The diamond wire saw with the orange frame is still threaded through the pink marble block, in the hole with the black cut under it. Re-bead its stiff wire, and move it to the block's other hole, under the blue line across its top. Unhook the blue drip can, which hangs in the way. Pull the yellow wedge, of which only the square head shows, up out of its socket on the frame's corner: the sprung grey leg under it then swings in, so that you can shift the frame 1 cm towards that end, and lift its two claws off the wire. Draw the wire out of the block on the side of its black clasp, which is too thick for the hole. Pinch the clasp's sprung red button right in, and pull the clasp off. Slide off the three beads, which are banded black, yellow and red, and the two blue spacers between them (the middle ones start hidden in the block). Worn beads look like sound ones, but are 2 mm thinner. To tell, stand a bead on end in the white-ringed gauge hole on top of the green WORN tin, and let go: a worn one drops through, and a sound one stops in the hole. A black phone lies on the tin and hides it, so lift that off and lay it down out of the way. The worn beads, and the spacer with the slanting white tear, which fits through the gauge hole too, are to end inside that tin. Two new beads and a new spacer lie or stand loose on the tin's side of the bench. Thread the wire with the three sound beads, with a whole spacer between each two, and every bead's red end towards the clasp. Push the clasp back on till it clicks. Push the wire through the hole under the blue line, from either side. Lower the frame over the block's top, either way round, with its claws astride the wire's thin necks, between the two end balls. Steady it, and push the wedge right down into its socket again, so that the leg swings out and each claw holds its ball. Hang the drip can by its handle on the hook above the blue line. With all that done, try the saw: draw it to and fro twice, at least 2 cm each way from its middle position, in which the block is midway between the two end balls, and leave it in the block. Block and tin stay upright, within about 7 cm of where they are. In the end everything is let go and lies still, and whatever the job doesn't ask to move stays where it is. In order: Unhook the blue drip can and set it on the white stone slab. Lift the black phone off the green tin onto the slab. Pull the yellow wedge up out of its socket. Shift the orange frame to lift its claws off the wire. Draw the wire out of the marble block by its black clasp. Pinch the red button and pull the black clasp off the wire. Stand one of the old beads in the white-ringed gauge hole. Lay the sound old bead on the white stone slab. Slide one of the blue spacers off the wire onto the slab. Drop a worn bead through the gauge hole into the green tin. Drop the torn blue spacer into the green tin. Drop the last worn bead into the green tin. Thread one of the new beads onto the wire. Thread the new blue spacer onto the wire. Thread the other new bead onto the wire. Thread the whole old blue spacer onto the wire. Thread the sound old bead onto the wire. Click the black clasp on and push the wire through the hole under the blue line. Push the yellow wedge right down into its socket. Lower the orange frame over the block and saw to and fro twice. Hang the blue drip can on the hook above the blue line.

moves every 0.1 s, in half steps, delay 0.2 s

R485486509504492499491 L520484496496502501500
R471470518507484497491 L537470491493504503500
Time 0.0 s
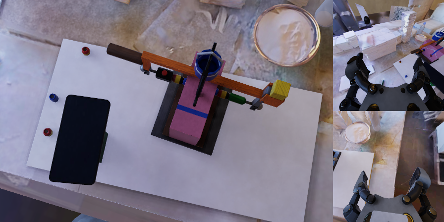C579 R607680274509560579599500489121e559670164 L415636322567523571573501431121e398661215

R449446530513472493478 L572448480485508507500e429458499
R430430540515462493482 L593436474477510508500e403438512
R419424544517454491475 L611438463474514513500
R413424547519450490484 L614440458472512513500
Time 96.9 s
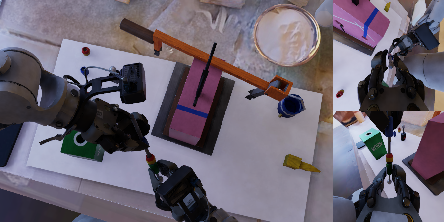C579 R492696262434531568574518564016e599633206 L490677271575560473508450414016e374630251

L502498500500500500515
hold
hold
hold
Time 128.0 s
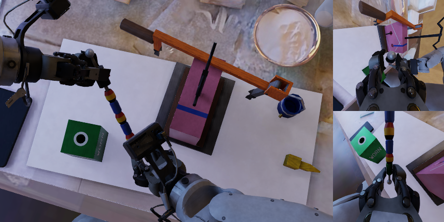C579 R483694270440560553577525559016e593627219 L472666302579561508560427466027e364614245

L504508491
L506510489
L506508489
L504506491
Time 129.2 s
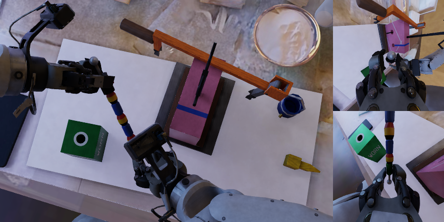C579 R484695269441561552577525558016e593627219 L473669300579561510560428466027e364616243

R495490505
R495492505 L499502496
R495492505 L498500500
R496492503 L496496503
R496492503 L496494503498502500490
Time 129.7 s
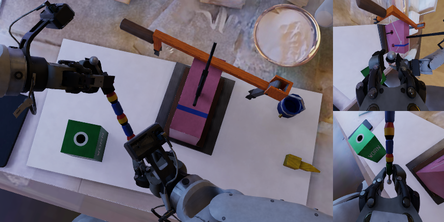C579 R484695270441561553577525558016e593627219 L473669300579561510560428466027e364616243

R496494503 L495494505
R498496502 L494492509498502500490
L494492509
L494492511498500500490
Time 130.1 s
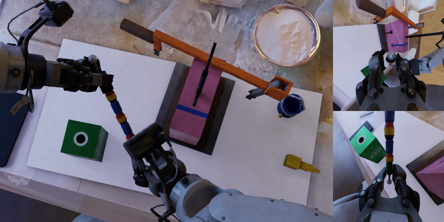C579 R483694270440560553577525558016e593627219 L473668300579561508560427466027e364616244

L494492511
R501504496 L494492513
R501506496 L500500500500500500490
R501506496 L500500500
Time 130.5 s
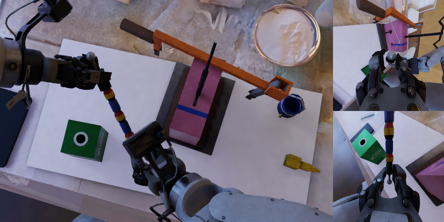C579 R483693271440559554577525559016e593627219 L472666301579561506559426467027e365616244

R501506496
R502504498
R502504498
R502504498
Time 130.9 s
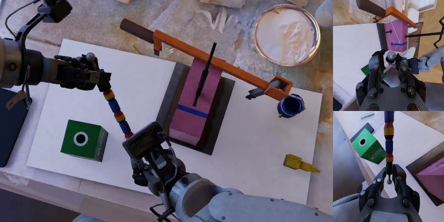C579 R483693271440559554577525559016e593627219 L472667300579561506559427467027e364615244

R502504498500500498528
R502504498500500498528
R500502498500500500522
R498498500500500502505
R498496500
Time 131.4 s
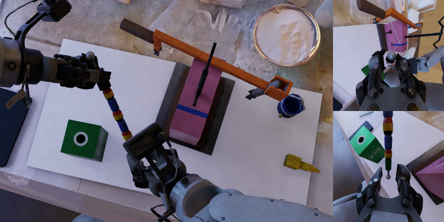C579 R483694270441560553577524559041e593627219 L472666301579561507559427467027e364615244

R498496502
hold
R511486492
R521474482
R525478483504498497500 L490508512490494500490
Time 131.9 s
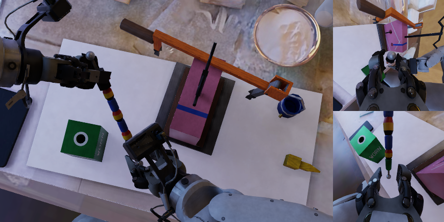C579 R483694270440560553577525559043e593626219 L472666301579561507559427467027e365615244

R522484490507496493500 L479514526479490498490
R521500494515488481500 L463526540467476498490
R520512496523480469500 L451536544459464500490
R519520494527474460500 L449544532457458500490
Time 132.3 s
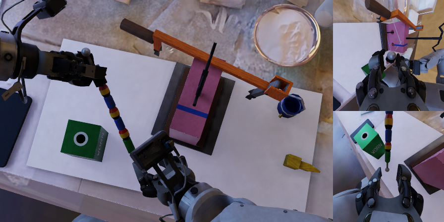C579 R488691266442561553576519562043e597622217 L469668304579561505561423479027e365617244

R519520490531470458500e480464536 L449546522457454500490
R519520490531468458500e474466537 L453546511458452502490
R519522490529470458500 L458548504458452502490
R515518493526474463500 L467548496457454500490e504538465
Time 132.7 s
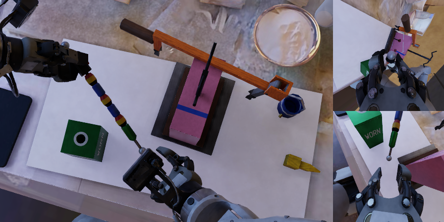C579 R493696265450566556564485575043e593615223 L459677311577563510560424523027e365620242

R511514492522476467500 L470548493455454500490e507546464
R505510495516482479500e479490518 L480544492455456498490
R499506496510488488500e493504505 L486544492457458500490
R500502498503496495500 L495538495461464499490
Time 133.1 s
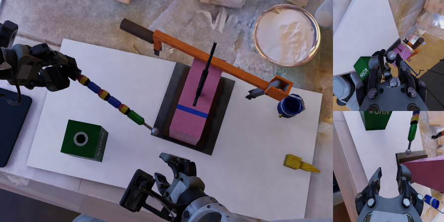C579 R497700264458568560544457579043e587608231 L452687310571569514546439565027e366626236

L502528498467472496490e513522504
R496498501 L504518501477482498490e501496516
R496498501e510514490 L500516498484490503490
R496498501e510514490 L502506498492496500490
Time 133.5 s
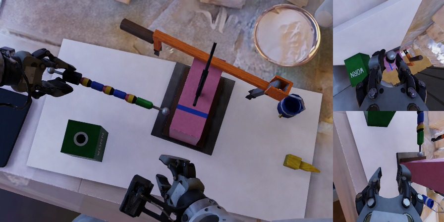C579 R497701263459569560539454579043e586609231 L451694309569572512526460588027e369634234

Le496494503
R498496502 Le494492503
R498496502
hold
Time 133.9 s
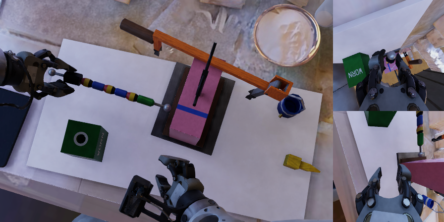C579 R497701263459569560539454580043e587610230 L451696309568572510523465591027e370634235

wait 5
L506500497500502498490
L509500496499504494490
L512502498499506494490e492474522
L508502499e488466525
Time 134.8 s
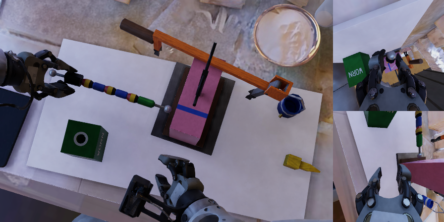C579 R497700263459568560539454579043e587610230 L451696309569571509524465591027e369633236

L505502495
L509502494
L515500493e495480515
L513500495498500498490e494472522
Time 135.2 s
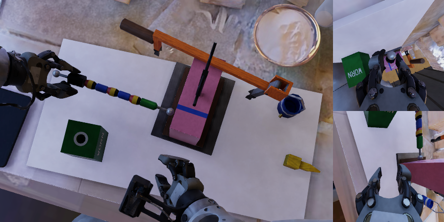C579 R497700263459568560539454579043e587610230 L453696308571571507525465590027e368629239

L507502495
L509502496
L513500495
L513498495e497480519
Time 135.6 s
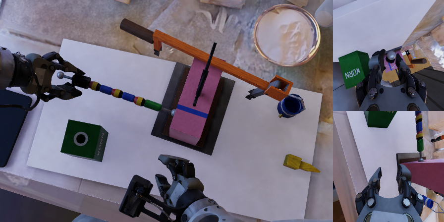C579 R497700263459568560539454579043e587610230 L455696308571570507525466591027e367626242

L511498496498502500490e498474523
L507502495
L513500495
L511500494498500500490
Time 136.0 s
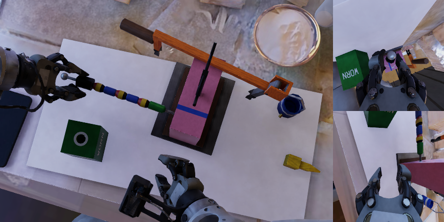C579 R497700263459568560539454579043e587610230 L457696307571571506526467591027e367623244

L513500493e500490512
L513500495e501488514
L511500494498502500490
L511498496
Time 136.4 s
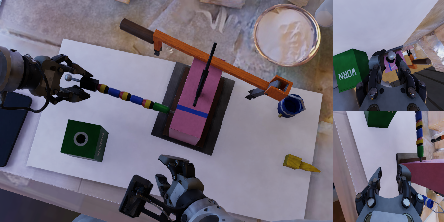C579 R497700263459568560539454579043e587610230 L460696306571571505525468591027e368623246

L513498495
L513500495498500500490e502494510
L515500493e502492512
L509500496
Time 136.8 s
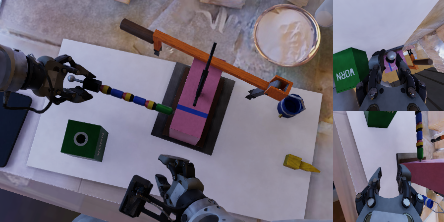C579 R497700263459568560539454579043e587610230 L461696305570571504526469592027e368623247

L511500496
L513500495498500500490
L517498493
L511498496e502492510
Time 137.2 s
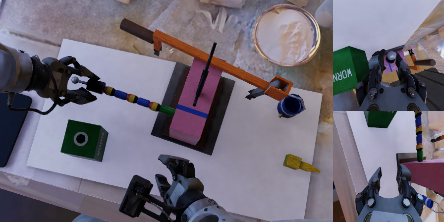C579 R497700263459568560539454579043e587610230 L463696305570571504526470592027e369622248

L506498497e500490508
hold
hold
hold
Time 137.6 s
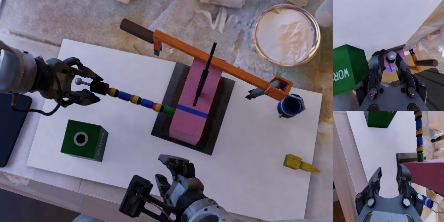C579 R497700263459568560539454579043e588610230 L465696304570571503526470592027e369622249

R522498496496500499500 L521500492
R544494494489498496500 L540500486498500502490
R584490492482502493500 L561498478
R609484494480504492500 L570500474496502499490
R628486496477508488500 L574500472
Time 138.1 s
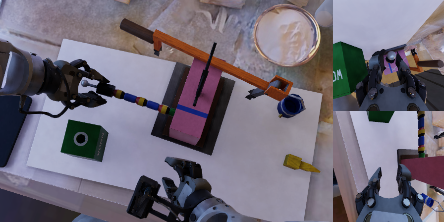C579 R502700261459573555537458583043e592606225 L470696303569572503526471592027e371625250

R634486497477510488500e564452398 L574500474e530532519
R637490503477510488505e554466400 L572500472e530528519
R638494509475512486505 L568500473
R636500521471510485500 L553498478
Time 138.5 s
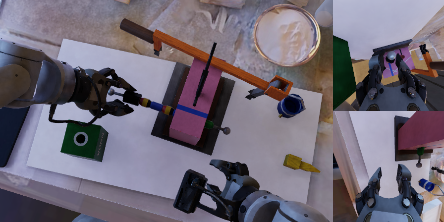C579 R526698258466584541535471589044e604594210 L484696298569572502526473593027e376633252

R632504530469508486500 L538500485
R615506539473504485500e495492507 L519502492500500500518
R595508539475498486500e489500527 L507502497500500500518
R561508533482498491500 L502502498500500502515e498490511
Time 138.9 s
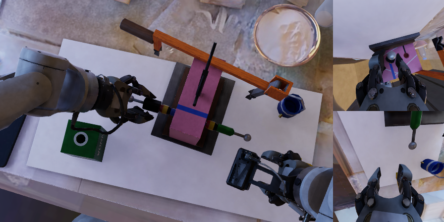C579 R552699260475595521537489592047e608589202 L493696294570572502526473593028e381637254

R541508525488500492500 Le498488511
R516506511495500497500 L498504498
R505502505 L498504500
L498504500
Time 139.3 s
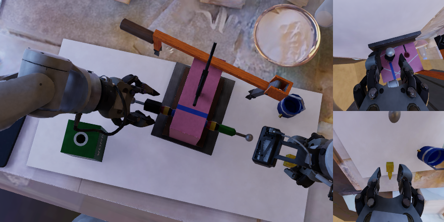C579 R564700266481598509536498593047e605588206 L494696294569572502526473593043e381636255

L498504498
L498504498
L498504498
L498504498
L498504498
L498504498
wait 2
L497482494
L496462489
L494454499504500499500
L492458510508500500500
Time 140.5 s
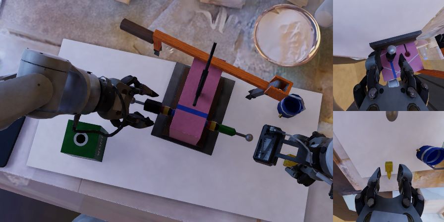C579 R564700266481598509536498593047e605588207 L493694293569572501527473593043e380635255

L484450544522502500500
L479440571536504499500
L470446599547504499500
L468456612553506498500
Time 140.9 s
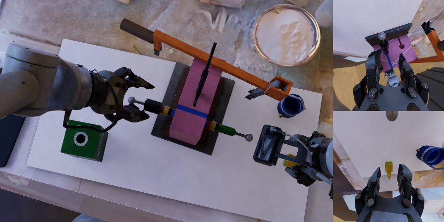C579 R564700266481598509536498593047e605588207 L491685298569572508528463589043e377630256

L471474605547504499500
L477486592536502499500
L486494564524500499500
L492500542514500501500
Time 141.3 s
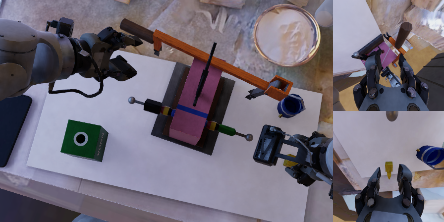C579 R564700266481598509536498593047e605588207 L485677318571564530530435569043e375626256

L499500516
L501500506
hold
hold
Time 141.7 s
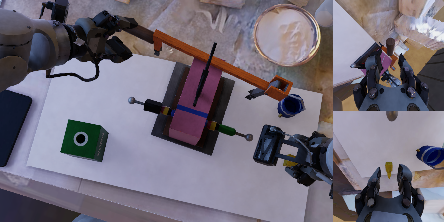C579 R564700266481598509536498593047e605589207 L483676326570562535531429563043e376626257

R500520498 L516512509
R502540498 L530524517
R501544496 L533528514
R501538496 L529522513
R500520498498498500460 L516512507500500500460
